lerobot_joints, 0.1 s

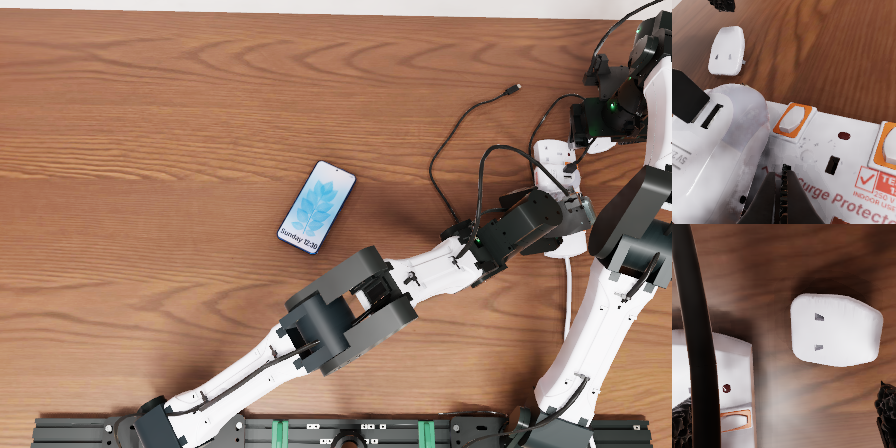R joints -18 145 135 -76 2 -21, 474 -414 58, 4 -5 -100, 4 -100 5, 74. L joints -61 151 110 14 -6 21, 368 -336 36, 54 -71 -45, -84 -40 -37, 0. Camera 29 37 898, 33 -2 -94, 1 -100 2
{"right_j1.pos": -18.0, "right_j2.pos": 144.9, "right_j3.pos": 134.6, "right_j4.pos": -76.4, "right_j5.pos": 1.9, "right_j6.pos": -20.7, "right_grip.pos": 82, "left_j1.pos": -60.9, "left_j2.pos": 151.0, "left_j3.pos": 109.9, "left_j4.pos": 14.5, "left_j5.pos": -5.7, "left_j6.pos": 20.8, "left_grip.pos": 0}

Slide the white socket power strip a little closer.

{"right_j1.pos": -14.1, "right_j2.pos": 140.6, "right_j3.pos": 130.9, "right_j4.pos": -75.6, "right_j5.pos": -0.2, "right_j6.pos": -15.7, "right_grip.pos": 82, "left_j1.pos": -60.8, "left_j2.pos": 152.8, "left_j3.pos": 109.4, "left_j4.pos": 13.5, "left_j5.pos": -5.7, "left_j6.pos": 20.7, "left_grip.pos": 0}
